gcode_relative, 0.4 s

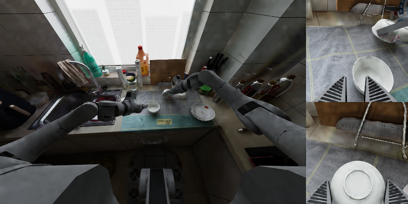R 654 -117 60, 50 32 -80, 38 -91 -13, 99. L 473 92 100, 60 -41 -69, -34 -91 24, 33. Base. Head 0 50. Camera 50 25 650, 64 0 -77, 1 -100 0

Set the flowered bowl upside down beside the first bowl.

T1 G91 G1 X17.8 Y-3.7 Z-2.4 A-6.5 B-1.7 C1.1 S58.5
T2 G91 G1 X0.0 Y0.0 Z0.0 A0.0 B0.0 C0.0 S34.3
